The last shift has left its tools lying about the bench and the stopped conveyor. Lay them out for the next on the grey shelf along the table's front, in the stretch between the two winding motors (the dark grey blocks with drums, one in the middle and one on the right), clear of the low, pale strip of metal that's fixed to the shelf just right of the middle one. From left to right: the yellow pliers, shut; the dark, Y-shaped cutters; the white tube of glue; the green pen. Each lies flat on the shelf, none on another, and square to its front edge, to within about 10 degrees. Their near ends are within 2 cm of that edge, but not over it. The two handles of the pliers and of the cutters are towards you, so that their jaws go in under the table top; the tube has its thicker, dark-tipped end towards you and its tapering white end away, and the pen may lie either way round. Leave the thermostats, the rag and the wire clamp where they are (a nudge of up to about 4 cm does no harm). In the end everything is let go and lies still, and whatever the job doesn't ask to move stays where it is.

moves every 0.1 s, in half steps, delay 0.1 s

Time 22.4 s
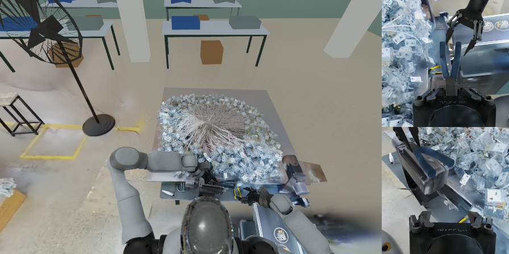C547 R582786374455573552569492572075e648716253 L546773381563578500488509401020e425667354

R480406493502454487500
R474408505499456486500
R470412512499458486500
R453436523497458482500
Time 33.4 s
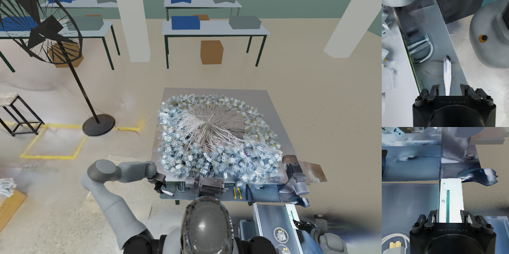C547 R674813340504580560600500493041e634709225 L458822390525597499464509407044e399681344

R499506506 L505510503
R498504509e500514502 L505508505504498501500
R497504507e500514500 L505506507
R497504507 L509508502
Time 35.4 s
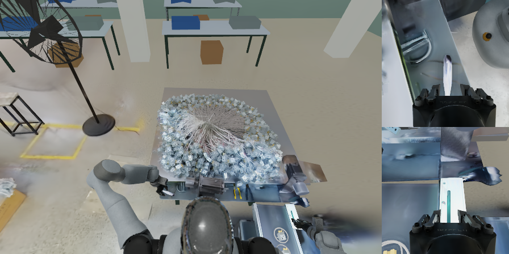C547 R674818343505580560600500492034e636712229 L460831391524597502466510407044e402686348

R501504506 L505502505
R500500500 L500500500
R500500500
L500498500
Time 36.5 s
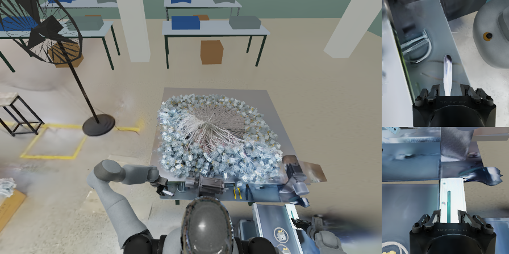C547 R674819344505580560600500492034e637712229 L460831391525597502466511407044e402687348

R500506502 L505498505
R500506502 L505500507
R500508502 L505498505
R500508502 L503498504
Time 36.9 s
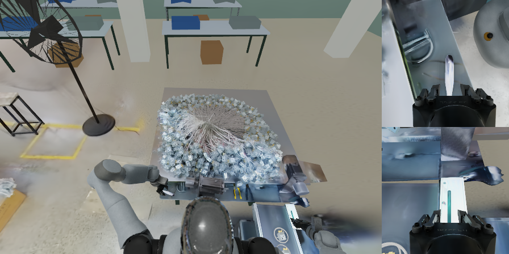C547 R674820344505580560600500492034e637713230 L460831391524597502466511407044e402687348

R500506502 L502498502
R500504500 L504500501
R500500500 L500500500
hold
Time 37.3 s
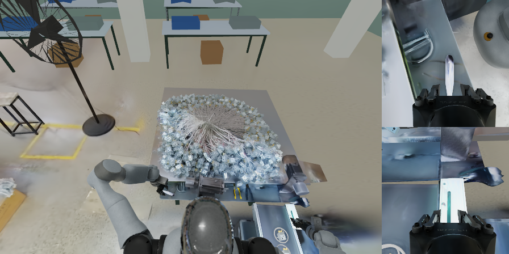C547 R674820345505580560600500492034e637713230 L460831391524597502466511407044e402687348

hold
hold
hold
R498498500500500500465 L500502500500500500460
R498496500500502500465 L500502500500500500460
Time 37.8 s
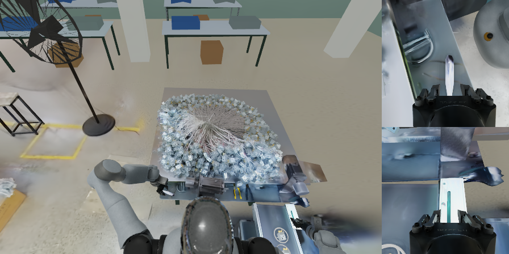C547 R674820345505580560600500492029e638713230 L460831391525597502466511407039e402687348

R498498500500502500477 L500502500500500500467
R500498500500502500493 L500502500500500500486
R500498500500500500493 L500500500500500500487
R500498500502500500493 L500500500500500500487
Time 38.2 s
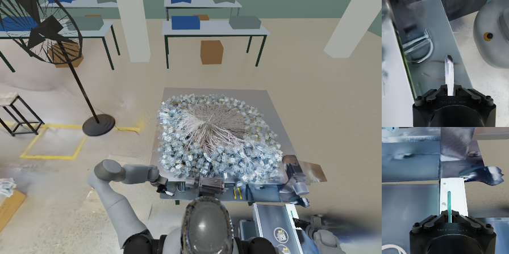C547 R673820345505580559600500491007e637713230 L460831391525597502466511407014e402687348

hold
hold
R497496505 L509492496
R496492511 L519484490499498496490
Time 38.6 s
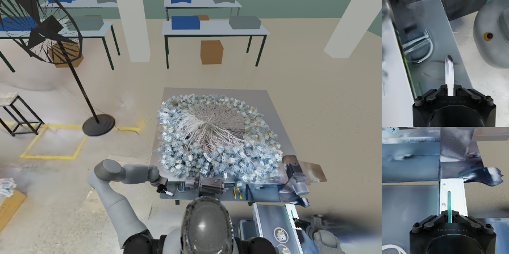C547 R673820345505580560600500491007e637713230 L460831391525597502466511407014e402687348

R493486518498500498493 L534472484500498492490
R494484521 L539466479500496490490
R487480531500498498493 L561448466500496488490
R487480531 L576434459499494484490
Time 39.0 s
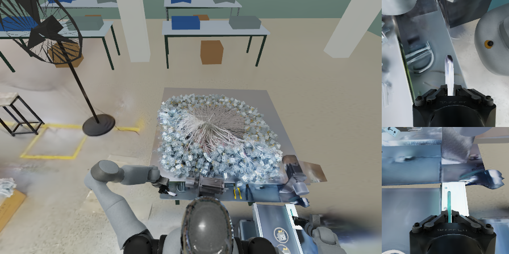C547 R672818347506581558600499491007e638712231 L466826388529596503469512406014e400684346

R479476539498498498493e514484522 L593420452498494480490
R477476543e519482527 L596416448498494480490
R470480548495496497493 L598416447499494482490e472496471
R468484547493498497493 L592422448499496484490e477500476
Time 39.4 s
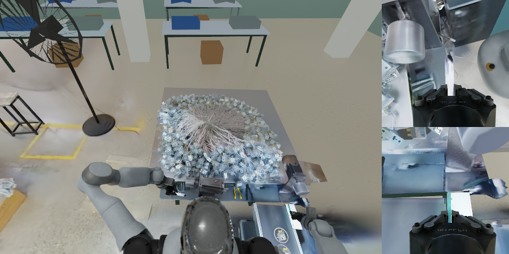C547 R669814354507582557600498491007e641710235 L484810379541591504476515404014e396681340

R460486556493496497493 L587426451501496486490
R460490560493498497493e529484560 L583428454502496487490
R457498563489498498493e535480577 L584428458502496491490
R456508559484498499493 L586428461503496493490
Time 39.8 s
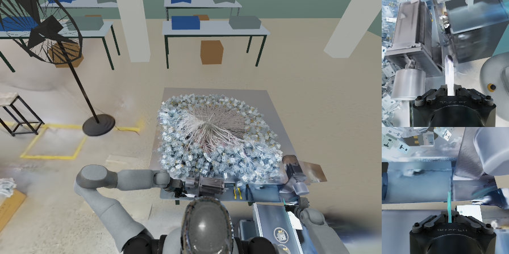C547 R663813364509585552599495491007e645709245 L501796371549587507482518403014e394680338

R460512560484498499493 L589428467503498495490
R468512559486498499493 L589432473504498497490
R477516549486498501493 L592436491504498499490e574446539
R484518546488498500493 L596440502504498501490e593434542
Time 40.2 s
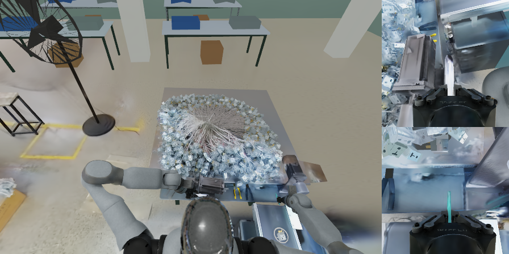C547 R655815375508591541600495492007e651707262 L518782365551585510486519403014e401675343

R492518536492498501493 L594448525507500505490
R495516527 L594456535507500505490
R502512510 L592464548509498502490
R500508502 L591470550507500503490e613446516
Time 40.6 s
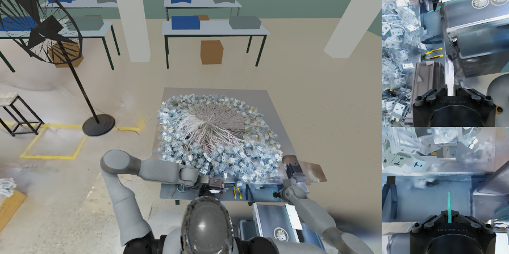C547 R652818382506593537600496494007e652705273 L538773369549586513486522404014e421665351

R502504500 L573480543505500503490e604440503
L555482545507498505490
L525494526
L510496510
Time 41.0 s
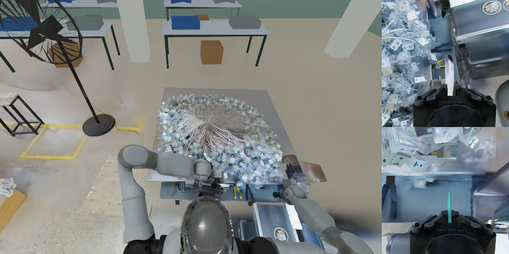C547 R652818382507593537600495494007e652705274 L551769377547587516486525404014e438658353

L498500500
hold
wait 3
R495520515502498502493
R489540528507496503493
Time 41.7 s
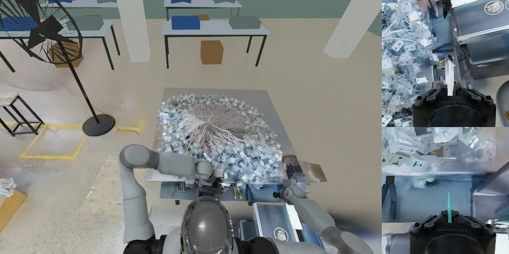C547 R652819383506592538600496494007e652705275 L552769377547587516486526404014e439657353

R486548525515496503493
R489546518523496504493
R493540503525496501493
R494534499523496502493
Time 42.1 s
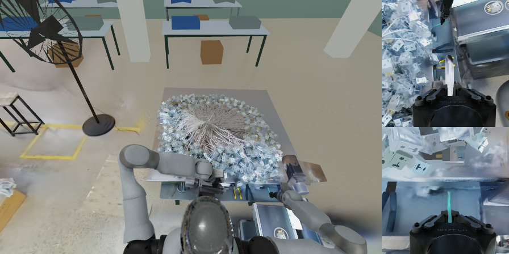C547 R650826389503586551600499496007e652705280 L552769377547587516486525404014e439657353

R491522496516498501493
R499516492508498500493
R496506499
hold
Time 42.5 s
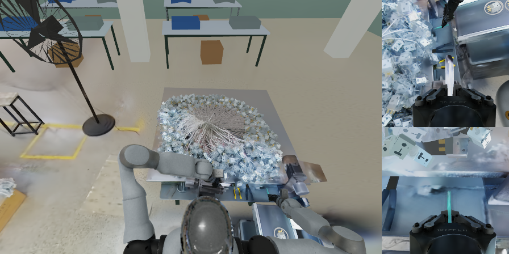C547 R649830389501580560600500498007e652706280 L552769377547587516486525404014e439657353

hold
hold
hold
R500498500500500500535
R500498498500500500535
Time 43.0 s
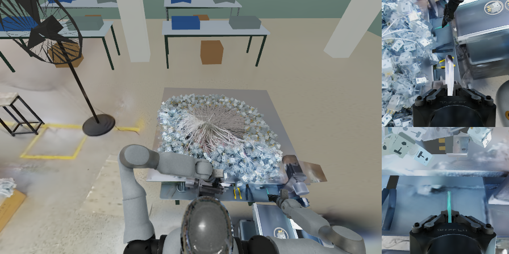C547 R649831389501580560600500498010e652706280 L552769377547587516486525404014e439657353

R493480495502494498529
R484462493502488498510
R466432492504478497500
R451414491506470497500
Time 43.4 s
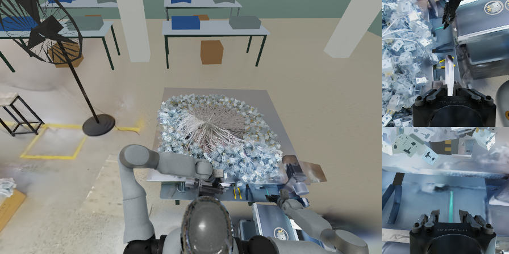C547 R645825386497581559600497508041e652706272 L552769377547587516486525404014e439657353

R426400483508462499500
R408394478507454497500
R396392479507452497500e481522422
R395392481508452499500e482520438
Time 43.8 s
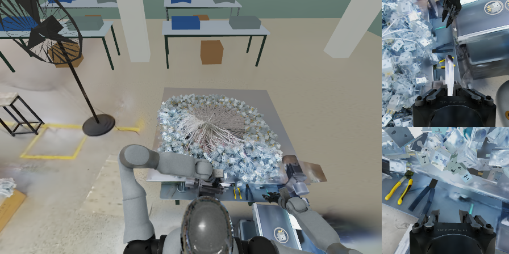C547 R631809381483580558593494535041e650706259 L552769377547587516486525404014e439657353

R404402485508456499500
R416414487507460497500
R421422488507462497500
R421424490506464497500
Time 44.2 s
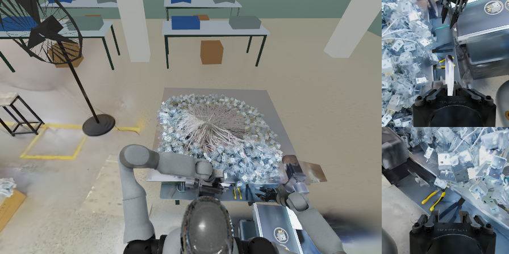C547 R612792377467578553578491562041e648709252 L552769377547587516486525404014e439657353

R420422495505462495500
R416420497505460495500
R412418498505460493500
R410418496504460491500
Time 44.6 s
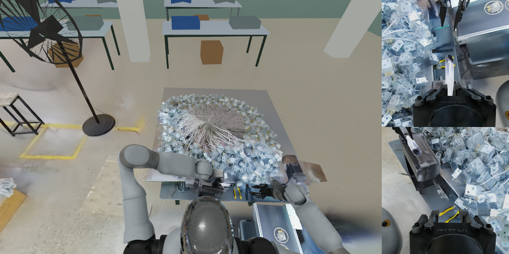C547 R596778374456579543558488581041e649709255 L552769377547587516486525404014e439657353

R400414496504458489500
R394414497502456487500
R392432502499460486500
R396450507497468484500
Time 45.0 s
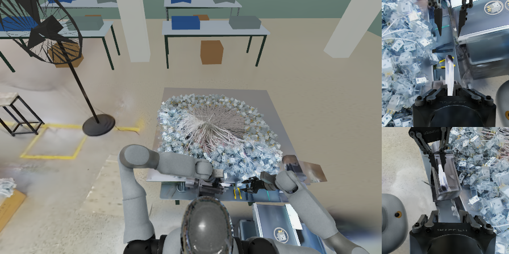C547 R577762372451582529531485594041e652706270 L552769377547587516486525404014e439657353

R416498510497480486500
R436534516500488492500
R463548507497494496500
R476540502
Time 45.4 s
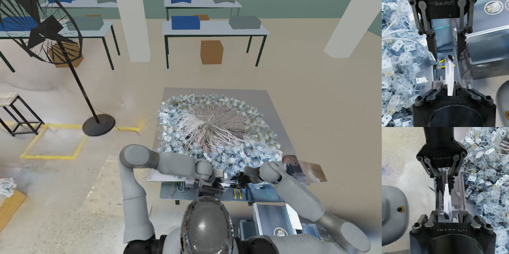C547 R562763375454586522518484597041e652702288 L552769377547587516486525404014e439657353

R489520504
R496508501
hold
hold
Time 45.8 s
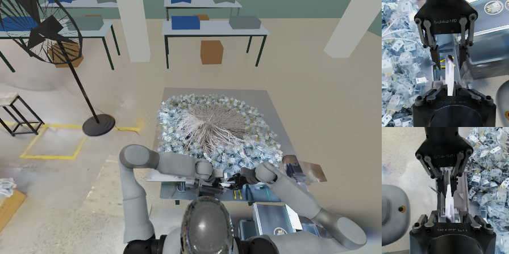C547 R559766376455587521517485597041e651701291 L552769377547587516486525404014e439657353

hold
R500500500500500500460
R500500500500500500460
R500500500500500500470
R500500498500500500489
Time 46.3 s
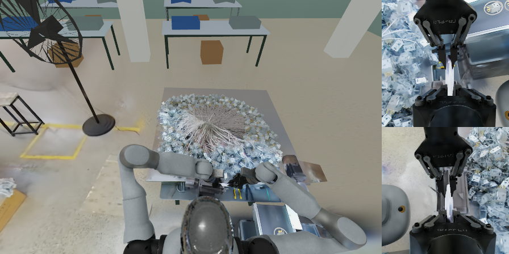C547 R559766376455587521517485597012e651701291 L552769377547587516486525404014e439657353

R500500498500500500488
R500500500500500500488
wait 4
L500500502500500500529
L500498500500500500529
L487482496500500500525e500464476
L475466488500500500508e491448461
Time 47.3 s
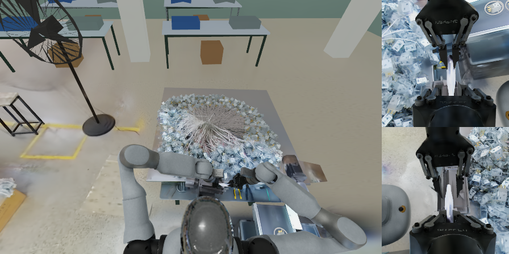C547 R559767375455587521517485597012e651702290 L551768377547587516486525404037e438656352

R520506496503508506490 L453452486502502500500
R539514493504516509490 L430450476500504498500
R568526481503528516490 L405450471
R579530475504534522490 L391452463e407456405
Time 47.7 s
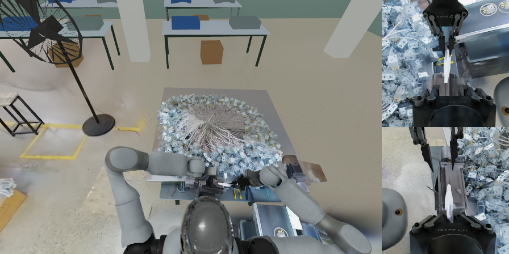C547 R565768375452584527525484595012e652704281 L540758374548586516485526404041e428648342

R586536472502538522490 L397462462e423456403
R582538472501538518490 L411470468500498502500
R586550472499540516490 L432480474
R592560471497544517490 L447484479
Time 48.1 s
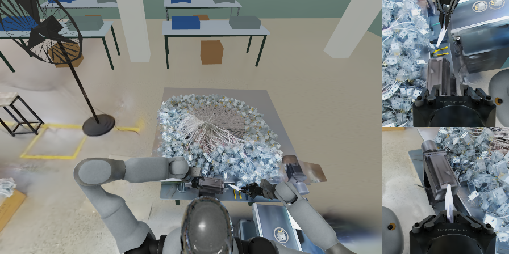C547 R581774371450575542551486585012e649708256 L521751368548586516486526404041e412642325

R598572471493548516490 L472494489e497478462
R599578475488548512490 L491500496e520470476
R589578485485544507490
R582576495482538501490
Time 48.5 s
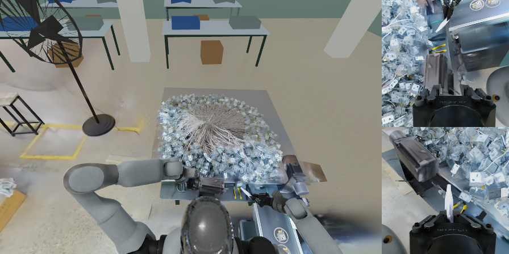C547 R600787367458573554576496564012e644708242 L516749366548587516486525404041e410639318

R572572505479534498490
R568570516477532496490 Le519482490
R567572530472534493490 Le521480490
R572576537468536490490
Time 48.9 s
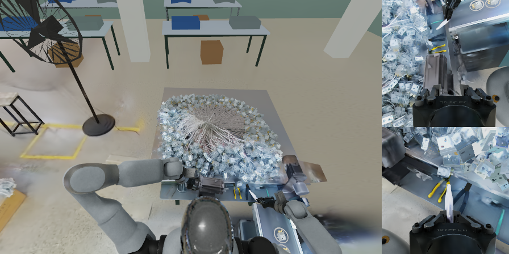C547 R616804370476583550592504539012e647708250 L516749366547587516486525404041e411638317

R561568542472530489490
R553562543476526490490
R540550537484520493490
R530540531493516493490 Le517486493
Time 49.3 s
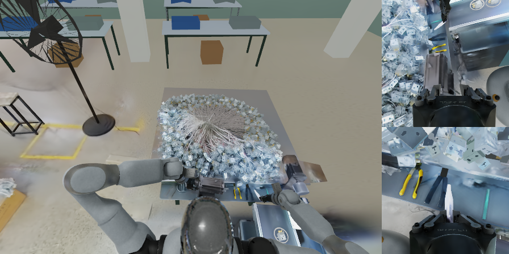C547 R626816378489592538598503519012e652706268 L516749366547587516486525404041e412637317

R517524515497508496490 Le515486493
R506512501
R504504497
R502504498
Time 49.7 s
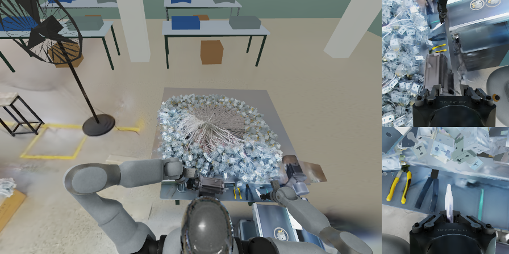C547 R628818380492592538599502516012e652705274 L516749366547587516486525404041e413636316

R502504498
hold
hold
hold
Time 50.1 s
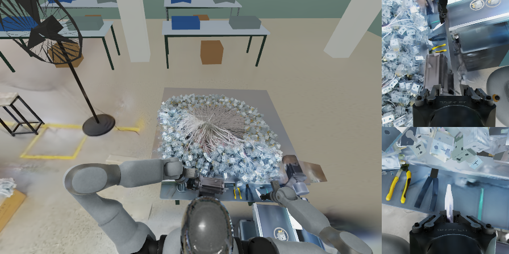C547 R628819380492592538599502516012e652705275 L516749366548587516486525404041e413636316

hold
R504512511506506501490
R511526524512512500490
R516536519518514499490
R513538516524514500490
R511536506524514500490
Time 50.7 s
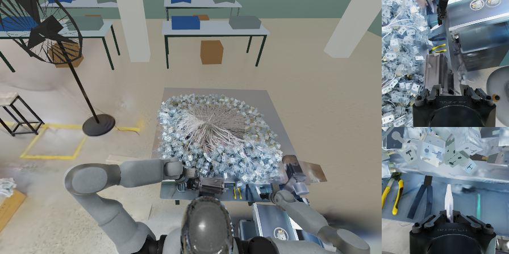C547 R630823386496587549600500508012e652705277 L516749366547587516486525404041e413636316

R508534500522512500490
R504528501518510501490
R504526499516508501490
R504516501512506500490
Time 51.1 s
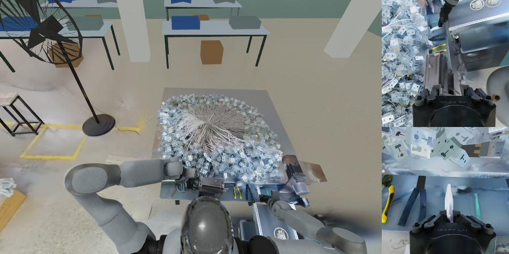C547 R632828388500577564600500500012e652705279 L516749366547587516486525404041e413636316

R503514495506504499490
R502506500e499492516
Re500492512
hold
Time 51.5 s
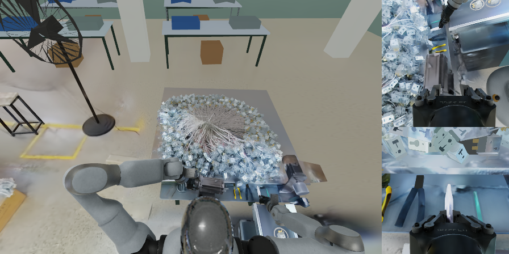C547 R632830387502574567600500498012e652705282 L516749366547587516486525404041e413636316

hold
hold
R502498498500500500534
R502498498500500500534
R500480488500500500528
